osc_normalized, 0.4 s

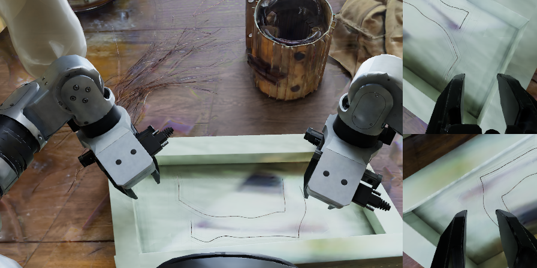R 237 -100 105, -32 22 -92, 43 90 7, 27. L 250 124 104, -33 -32 -89, -58 81 -8, 29. Camera -3 -1 712, 47 8 -88, 4 -100 -6

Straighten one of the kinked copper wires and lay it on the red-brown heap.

[0.012, 0.074, -0.021, -0.051, -0.069, 0.263, 0.34, 0.020, -0.072, -0.020, 0.051, -0.065, -0.235, 0.42]
